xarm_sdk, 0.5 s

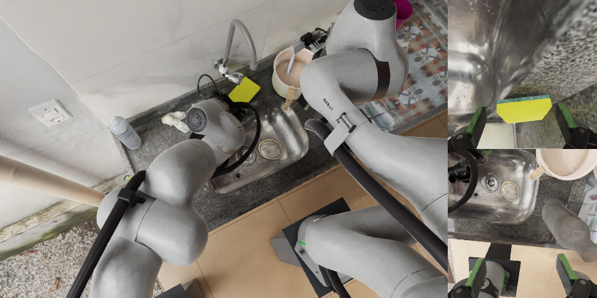R 348 -409 323, -1 0 -100, 17 -98 0, 91. L 551 -278 20, 30 -54 -79, 91 40 7, 90. Camera 124 -13 1104, 25 -13 -96, -45 -89 0
right.set_servo_cartesian([347.6, -409.2, 322.8, -179.8, 0.3, 10.0])
right.set_gripper_position(847)
left.set_servo_cartesian([550.6, -278.0, 20.2, 175.2, 38.0, 110.8])
left.set_gripper_position(844)

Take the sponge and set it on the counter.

right.set_gripper_position(850)
left.set_servo_cartesian([561.3, -300.8, 17.4, 176.1, 37.8, 111.3])
left.set_gripper_position(850)
